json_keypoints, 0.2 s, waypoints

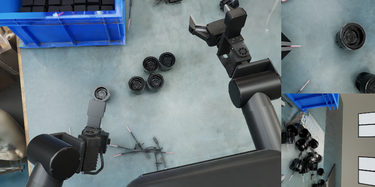R 573 -241 206, 96 12 -24, 13 -99 0, 107. L 272 166 58, 29 -5 -96, -34 -94 -5, 3. Camera 164 47 955, 24 -5 -97, -19 -98 0
{"right": {"points": [457.9, -255.7, 235.4, 565.4, -178.2, 206.0, 581.5, -303.8, 206.6]}, "left": {"points": [237.4, 172.0, 172.8, 268.4, 155.1, 57.5, 276.2, 176.5, 58.7]}}

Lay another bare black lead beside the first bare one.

{"left": {"points": [242.2, 220.3, 163.8, 280.8, 208.8, 50.3, 283.1, 228.6, 50.8]}}
